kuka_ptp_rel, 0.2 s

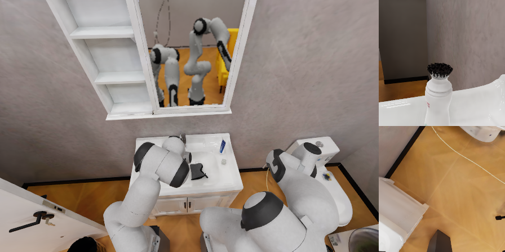R joints -10 -24 -50 -147 -23 129 58, 214 -579 262, 0 0 -100, -82 -57 0, 78. L joints -54 35 28 -129 62 120 -109, 478 172 80, 25 89 -38, 96 -27 0, 64. Camera -122 -40 1116, 65 -4 -76, -7 -100 0

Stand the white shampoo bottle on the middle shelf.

R: GRIP(77.6)
L: PTP_REL {A1 0.61, A2 0.34, A3 0.11, A4 0.52, A5 -1.02, A6 -0.20, A7 0.39}
